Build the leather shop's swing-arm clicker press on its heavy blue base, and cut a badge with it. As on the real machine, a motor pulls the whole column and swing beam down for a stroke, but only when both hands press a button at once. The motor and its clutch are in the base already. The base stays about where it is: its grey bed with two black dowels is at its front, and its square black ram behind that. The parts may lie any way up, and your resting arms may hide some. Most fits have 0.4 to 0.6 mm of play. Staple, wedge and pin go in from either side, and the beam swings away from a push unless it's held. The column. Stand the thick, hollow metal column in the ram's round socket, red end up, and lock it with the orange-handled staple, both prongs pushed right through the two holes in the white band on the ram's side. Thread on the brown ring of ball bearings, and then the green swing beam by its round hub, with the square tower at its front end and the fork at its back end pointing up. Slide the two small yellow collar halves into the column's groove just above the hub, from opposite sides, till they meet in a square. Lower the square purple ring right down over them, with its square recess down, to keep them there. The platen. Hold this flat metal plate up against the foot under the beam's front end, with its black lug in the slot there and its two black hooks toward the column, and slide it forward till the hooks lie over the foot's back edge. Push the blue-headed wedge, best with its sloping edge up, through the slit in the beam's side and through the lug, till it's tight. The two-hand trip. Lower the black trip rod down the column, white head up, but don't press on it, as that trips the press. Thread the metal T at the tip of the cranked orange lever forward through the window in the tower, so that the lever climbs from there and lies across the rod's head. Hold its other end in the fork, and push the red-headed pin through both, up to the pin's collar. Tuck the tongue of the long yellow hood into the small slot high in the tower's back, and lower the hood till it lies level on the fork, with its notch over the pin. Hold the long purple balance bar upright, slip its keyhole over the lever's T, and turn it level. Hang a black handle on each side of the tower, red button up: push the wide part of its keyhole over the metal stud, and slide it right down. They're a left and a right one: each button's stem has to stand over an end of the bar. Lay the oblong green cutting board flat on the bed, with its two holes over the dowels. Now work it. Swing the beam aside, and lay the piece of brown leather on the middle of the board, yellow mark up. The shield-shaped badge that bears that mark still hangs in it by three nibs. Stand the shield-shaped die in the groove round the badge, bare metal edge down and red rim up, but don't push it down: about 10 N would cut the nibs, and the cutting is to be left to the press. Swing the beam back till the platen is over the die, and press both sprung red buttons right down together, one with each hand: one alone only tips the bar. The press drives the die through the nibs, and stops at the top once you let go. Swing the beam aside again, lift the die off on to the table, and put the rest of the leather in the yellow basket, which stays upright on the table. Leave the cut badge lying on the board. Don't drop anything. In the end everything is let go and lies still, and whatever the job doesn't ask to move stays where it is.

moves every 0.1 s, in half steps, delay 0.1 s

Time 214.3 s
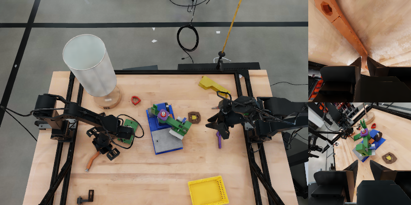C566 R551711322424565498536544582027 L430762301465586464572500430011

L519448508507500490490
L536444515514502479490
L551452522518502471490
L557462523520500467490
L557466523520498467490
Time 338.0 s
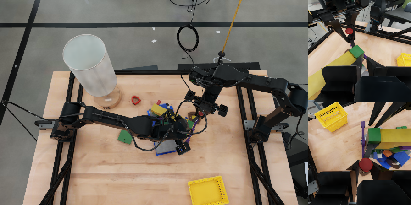C566 R548726334477588458410497542025 L534721318570565528538500407019

R501500504 L474486482500500500540
R505478514 L470492487497498502537
R511458522500502500500 L467504490492496503522
R513444520503504500500 L467514492489494506507
R510438513506504501500 L465518494488492507500
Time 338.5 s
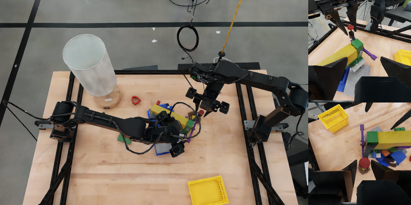C566 R549720336477588458410497542032 L526720316569567529540499408078

R507442500515508504500 L451524494486488511500
R507448490521514504500 L438534497482486513500
R502468493515510504500 L460522497486490508500
R501488492512512506500 L460522497486488508500
R503498488517514510500 L446528495486484511500
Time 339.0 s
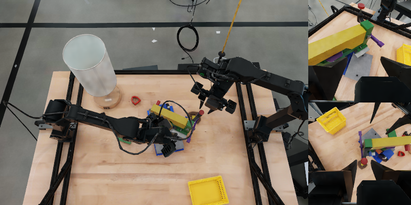C566 R550709334472591469413489548032 L515725316560575527550492414079

R504498485517516510500 L444532495484484512500
R503500488515518514500 L443532497484484512500
R504504485515518516500 L439532498485482514500
R502504486512516516500 L443530497487484512500
R502506486509518518500 L445530496487482512500
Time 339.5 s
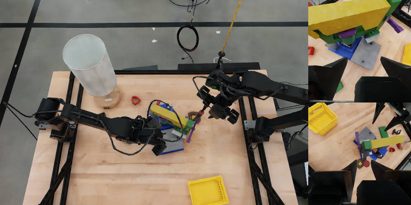C566 R551709330458590486423473557032 L501733316548584526564487424079

R502506486508518521500 L438532497487480512500
R502506489506516518500 L445530496488480511500
R502504489503516520500 L443530497490480513500
R502504486500518523500 L439532498490478513500
R502504486498516521500 L445528496491482512500
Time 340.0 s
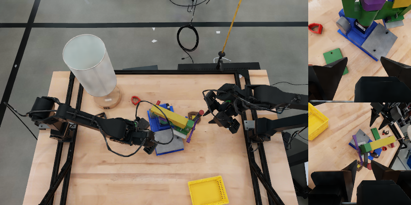C566 R552711326443582496436459565032 L486740316534591525577488437079

R502504489498514521500 L445528496491480512500
R502504489497512522500 L438530497491478514500
R500504490497512520500 L443530497492478513500
R499500496496510515500 L453524497494480509500
R500500497497506510500 L458522497496484508500
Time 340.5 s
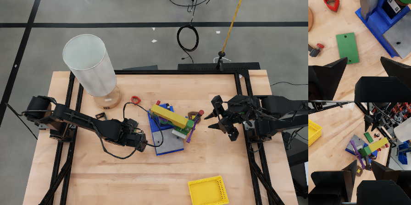C566 R552712322429570501452451573032 L472747316520595524589493455079

R502500499496504508500 L460520497497486510500
R500500497498504507500 L470514497498488507500
R500500500498504504500 L480510497498492504500
L483508498498494504500
L485506496498496504500
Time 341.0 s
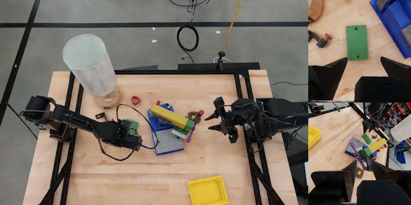C566 R552712321425566501457450575032 L464751315512596524593498464079

L485506496500496503500
L490506497498496501500
L490504497
L490504497500496503500
L490504497
